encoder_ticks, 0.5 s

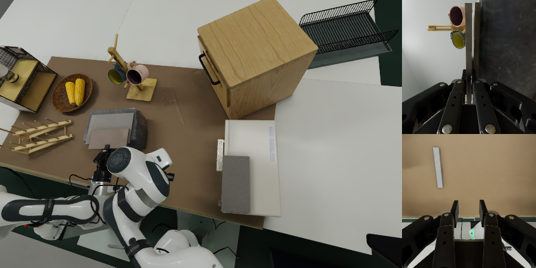R joints 66 -60 -43 -155 -36 100 51, 295 -298 146, 0 -1 -100, -1 -100 1, 34. L joints -59 10 -19 -142 95 90 -61, 377 20 130, 98 19 0, 0 0 -100, 9. Camera 255 -583 921, 30 20 -93, 20 -97 -15
2795,1362,1561,279,1636,3188,2623,34,1379,2161,1831,436,3134,3072,1357,9

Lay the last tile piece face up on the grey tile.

2822,1410,1546,250,1637,3268,2658,34,1379,2161,1831,436,3134,3072,1357,0
